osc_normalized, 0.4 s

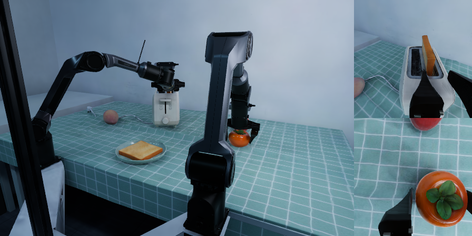R 432 -265 35, 41 3 -91, 8 -100 0, 85. L 507 90 195, 84 44 -33, 47 -88 1, 44. Camera -426 -435 371, 85 44 -29, 46 -89 0

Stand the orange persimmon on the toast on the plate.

[0.004, 0.001, 0.000, 0.000, -0.001, -0.006, -0.33, 0.000, 0.000, 0.000, 0.000, 0.000, 0.000, 0.11]
